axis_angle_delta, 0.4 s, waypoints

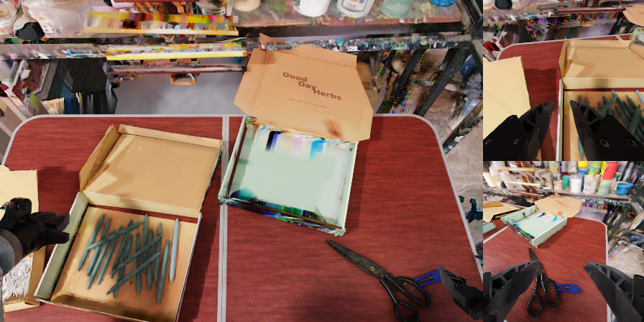R 250 -416 166, 75 29 -59, 35 -94 -1, 79. L 369 394 101, 65 -10 -75, -16 -99 0, 26. Camera 103 -4 835, 48 0 -88, 0 -100 0

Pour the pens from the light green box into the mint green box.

left position: -0.1 0.1 -3.6; rotation: -0.11 -0.72 -0.68 1.0; gripper: 2.6
